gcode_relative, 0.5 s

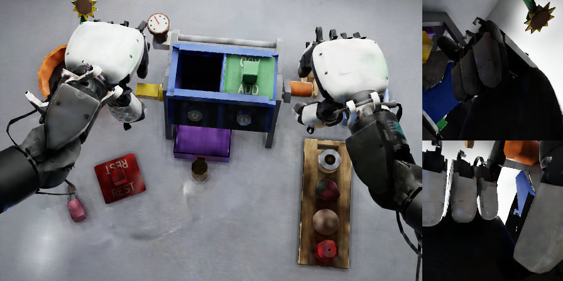R 552 -79 78, 11 77 -63, -98 -1 -18, 38, tips 44 105 69, 46 42 75, 27 74 5, 40 74 -9, 51 73 -27. L 522 161 89, 5 -70 -71, 100 1 5, 35, tips 35 -103 70, 35 -42 72, 12 -75 5, 24 -76 -10, 38 -78 -26. Camera 229 24 890, 27 3 -96, 11 -99 0

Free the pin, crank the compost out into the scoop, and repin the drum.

T1 G91 G1 X0.3 Y0.1 Z-0.2 A-0.2 B0.2 C0.0 S0.0
T1 M100 (thumb) 0.6 -9.0 -1.9
T1 M100 (index) -0.2 8.1 -2.5
T2 G91 G1 X0.9 Y-1.5 Z-2.2 A0.0 B-0.6 C0.0 S0.0
T2 M100 (thumb) 1.1 9.3 -2.6
T2 M100 (index) -0.3 -6.8 -2.4
